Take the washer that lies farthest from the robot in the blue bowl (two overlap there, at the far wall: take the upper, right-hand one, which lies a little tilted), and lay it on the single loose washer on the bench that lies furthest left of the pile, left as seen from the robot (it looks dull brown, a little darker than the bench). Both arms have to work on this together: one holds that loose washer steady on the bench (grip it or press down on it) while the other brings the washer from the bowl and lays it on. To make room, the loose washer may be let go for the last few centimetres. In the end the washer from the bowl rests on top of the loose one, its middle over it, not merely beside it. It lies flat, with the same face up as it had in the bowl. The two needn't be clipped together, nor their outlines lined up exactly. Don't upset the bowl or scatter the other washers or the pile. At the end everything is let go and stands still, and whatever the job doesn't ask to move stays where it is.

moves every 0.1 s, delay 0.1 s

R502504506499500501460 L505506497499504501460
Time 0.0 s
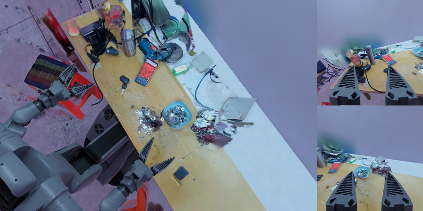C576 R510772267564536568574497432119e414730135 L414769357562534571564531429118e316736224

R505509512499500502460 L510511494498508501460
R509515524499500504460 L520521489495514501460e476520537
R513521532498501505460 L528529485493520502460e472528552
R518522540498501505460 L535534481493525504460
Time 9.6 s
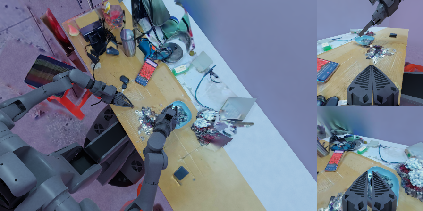C576 R521804323527566570592504461012e473768194 L467819327578553468461501408000e325759316

R434504487499468493500
R433507487499470493500 L501500500
R433507488500472494500
R438511493500484497500 L501501500
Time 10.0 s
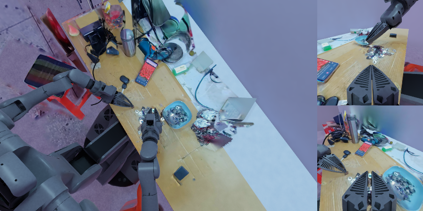C576 R493807319501566575600495503012e482757176 L467819327578553468461501408000e325759315

R446515498500496499500
R455517503
R464517506
R478512506
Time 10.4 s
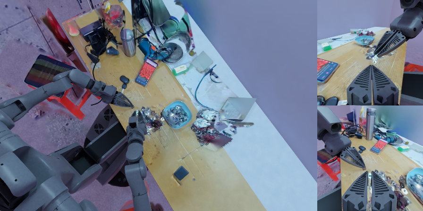C576 R473814318496567574599493512012e478758173 L467819327579553468461501408000e325759315

R485507505
R494502504
R498499503
R500497503
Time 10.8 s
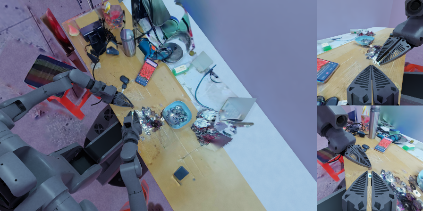C576 R468818318495567574599493512012e475760174 L467819327579553468461501408000e325759315

R500497502
R500497502
R500498502
R500498502
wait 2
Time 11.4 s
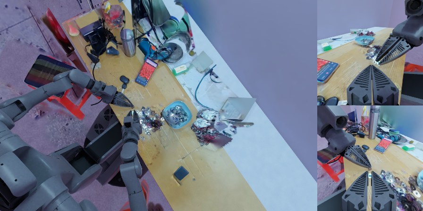C576 R468817319495566575599494512012e475761174 L467819327579553468461501408000e325759315

hold
R500499503
R499500505
R500501508 L500498500
R500501509 L500495500
R500501512 L490485504
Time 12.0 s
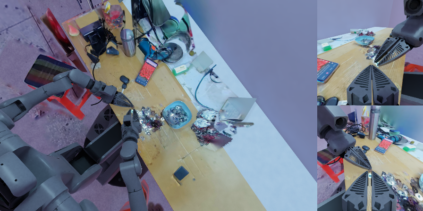C576 R467817321495566575599494512012e475762176 L467819327579553468462501408000e324759316

R500501513 L480477509e482485506
R501502514 L472477509e477480506
R500502514 L467479511
R500502511 L472484507
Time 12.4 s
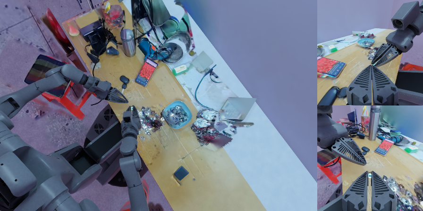C576 R466818326495566575599494512012e474764181 L459810332579552468462501407000e318754317

R501501507 L479489503
R501501503 L489494500e492489504
L496497498e497493505
L499499498
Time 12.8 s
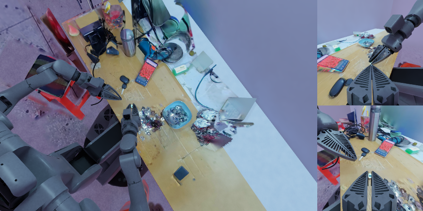C576 R466818329495566575599494512012e474765184 L453807334579553468462501407000e313749316

R501502499 L500499498
R501502499 L500498498
L500498498
hold
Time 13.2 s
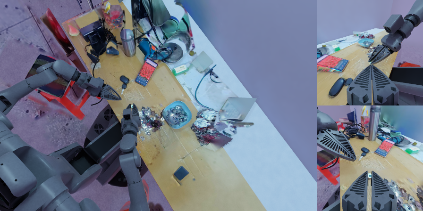C576 R466818329495566575599494512012e474765184 L452807333578553468462501408000e312749317

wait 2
R500501500
R500502500
R500502500
R500502500
R500500500
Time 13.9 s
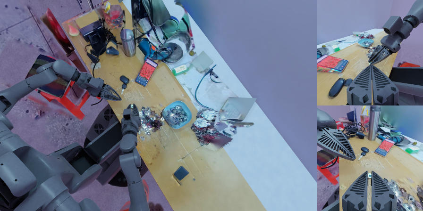C576 R467819329496566575599493512012e474765184 L452806333579553468462501408000e312749317

hold
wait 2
R500499500
R500498500
R500498500500500500509
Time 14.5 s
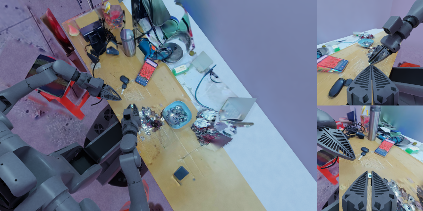C576 R467819329496566575599493512012e474765184 L452806333579553468462501408000e312749317

R499499500500500500509
R499499501500500500507
hold
R498499501
